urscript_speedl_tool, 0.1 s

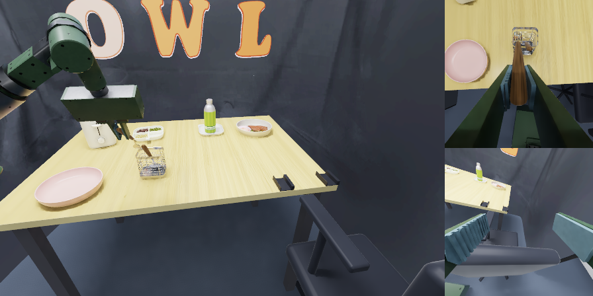R 475 183 196, 2 34 94, 94 -32 10, 86. L -280 247 541, -5 89 45, 99 0 12, 16. Base. Camera 486, 0 48 88, 100 0 0

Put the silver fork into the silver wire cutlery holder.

speedl(in_tool([0.000, 0.000, 0.000, 0.00, 0.00, 0.00]), a=5) # right
rq_move(0) # right
speedl(in_tool([0.047, -0.038, 0.023, 0.01, -0.22, 0.03]), a=5) # left
rq_move(255) # left
set_base([0.000, 0.000, 0.00])
